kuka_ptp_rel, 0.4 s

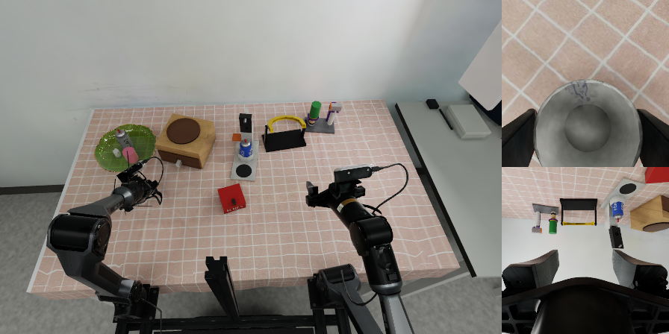R joints 8 35 -49 1 51 0, 205 -259 310, 82 12 -55, -15 99 0, 71. L joints -8 94 -44 41 32 -81, 328 327 55, 35 32 -88, 64 -77 -3, 70. Camera -158 -44 950, 55 -3 -83, -6 -100 0

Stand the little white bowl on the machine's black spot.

R: GRIP(72.5)
L: PTP_REL {A1 -11.36, A2 2.59, A3 -10.31, A4 -12.89, A5 0.86, A6 26.25}
L: GRIP(57.4)
